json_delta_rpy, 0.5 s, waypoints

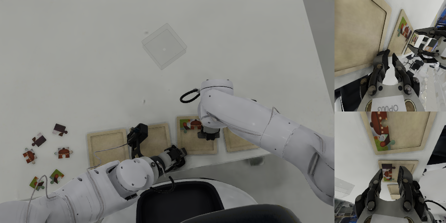R 408 -105 24, 1 0 -100, -99 15 -1, 42. L 348 -21 16, 29 -65 -70, 29 -64 71, 6. Camera 131 59 1392, 24 -4 -97, -18 -98 0

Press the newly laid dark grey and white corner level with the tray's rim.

{"right": {"position": {"x": 4.1, "y": -2.9, "z": 3.8}, "rotation": {"roll": -0.3, "pitch": -0.2, "yaw": -0.3}, "grip": 0.37}, "left": {"position": {"x": 2.8, "y": -1.6, "z": 6.8}, "rotation": {"roll": 0.2, "pitch": 0.2, "yaw": 0.0}, "grip": 0.07}}
